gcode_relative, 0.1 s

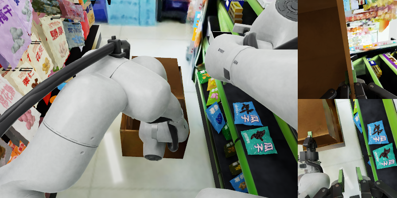R 436 -277 804, 44 -2 -90, -9 -100 -2, 29. L 662 -77 514, 99 -12 2, -2 -3 100, 8. Camera -127 3 1286, 70 -2 -71, 0 -100 3

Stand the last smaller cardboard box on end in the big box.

T1 G91 G1 X0.0 Y0.0 Z0.0 A0.0 B0.0 C0.0 S28.8
T2 G91 G1 X0.3 Y-0.3 Z-5.9 A0.0 B0.0 C0.0 S0.0
